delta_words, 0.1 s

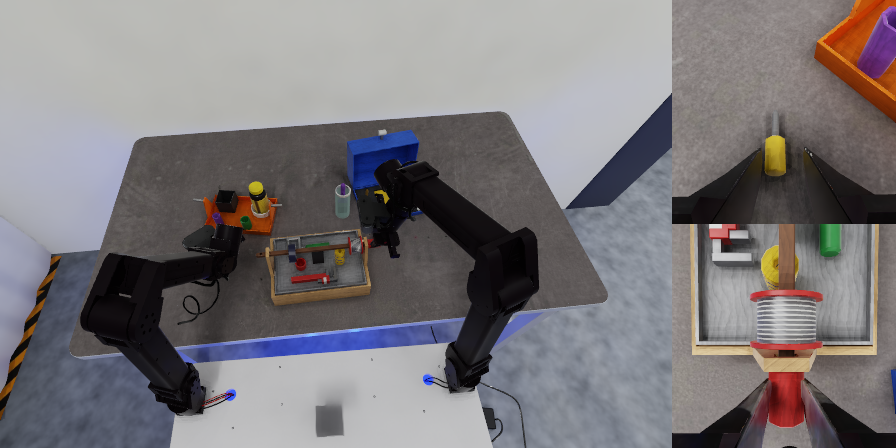R 90 749 443, -32 95 -3, -12 0 99, 21. L -349 861 468, -46 72 52, 74 0 67, 27. Camera 881, 0 83 55, 100 1 0

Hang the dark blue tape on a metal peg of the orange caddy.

R right 0 tipaway 0 close 21 L right 15 up 32 near 15 tipnear 1 ccw 2 tipright 1 open 1
